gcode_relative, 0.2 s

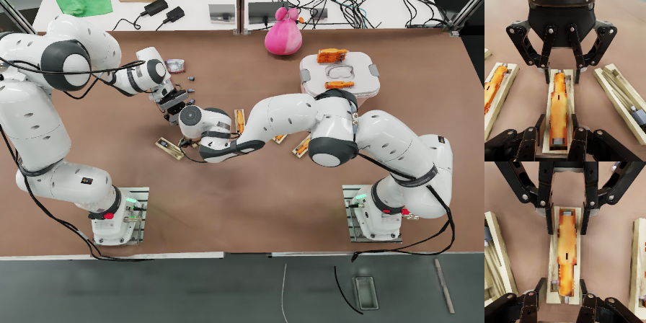R 289 221 19, 22 14 -97, 54 -84 0, 46. L 364 268 31, -52 -34 -79, -54 84 -1, 36. Camera -233 21 1052, 38 -1 -93, -2 -100 0

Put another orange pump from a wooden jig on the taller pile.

T1 G91 G1 X0.0 Y0.0 Z0.0 A0.0 B0.0 C0.0 S5.2
T2 G91 G1 X0.1 Y0.0 Z0.7 A0.0 B0.0 C0.0 S32.0
